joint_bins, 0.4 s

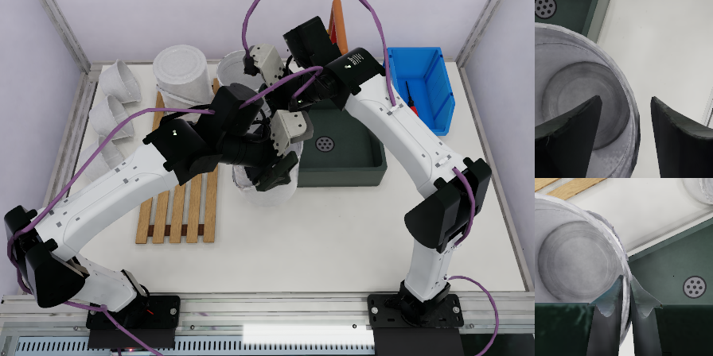R joints 36 106 114 -59 -20 -23, 338 -7 271, 29 62 -73, 91 -42 1, 4. L joints -50 83 83 -40 17 16, 216 -22 267, 24 -75 -62, -96 -29 -2, 39. Camera -171 1 943, 48 1 -88, 0 -100 -1

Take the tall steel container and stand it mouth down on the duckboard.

128 128 128 128 128 128 0 127 128 128 128 128 128 115
